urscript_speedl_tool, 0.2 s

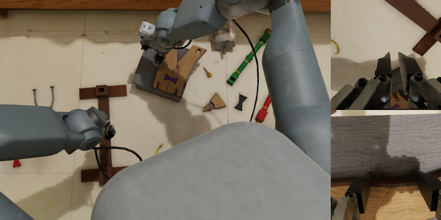R -26 1086 445, -14 99 4, 31 0 95, 55. L -190 993 165, 6 98 20, -63 -12 76, 11. Camera 1203, 0 98 22, 100 0 0

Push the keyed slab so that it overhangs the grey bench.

speedl(in_tool([-0.060, -0.007, -0.007, 0.00, 0.00, 0.00]), a=5) # right
rq_move(118) # right
speedl(in_tool([0.000, 0.000, 0.000, 0.00, 0.00, 0.00]), a=5) # left
rq_move(229) # left
